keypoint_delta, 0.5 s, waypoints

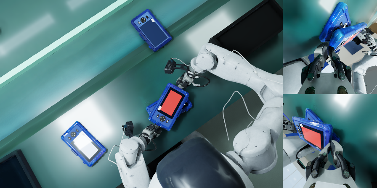R 185 1373 226, -38 84 -39, 34 52 78, 0. L 73 1380 30, 53 72 46, 15 -61 78, 0. Camera 1445, 0 99 14, 100 0 0

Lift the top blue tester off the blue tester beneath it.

R447499512497495494495496493 L449495532502495502502496503
